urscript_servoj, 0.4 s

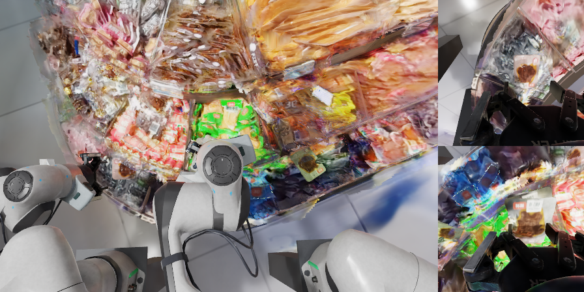R joints -30 -78 96 -151 93 121 27, 311 20 970, 31 7 -95, 44 88 20, 65. L joints -67 -63 133 -156 120 152 48, 302 366 814, 25 -23 -94, 97 0 26, 78. Camera 78 9 1852, 28 -1 -96, -4 -100 0
servoj([-0.5207, -1.3675, 1.6699, -2.6278, 1.6254, 2.1192, 0.4697]) # right
rq_move(67) # right
servoj([-1.1723, -1.0985, 2.3214, -2.7209, 2.0880, 2.6479, 0.8378]) # left
rq_move(28) # left

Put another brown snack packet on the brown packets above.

servoj([-0.4991, -1.3633, 1.5779, -2.6513, 1.5490, 2.0766, 0.4686]) # right
rq_move(70) # right
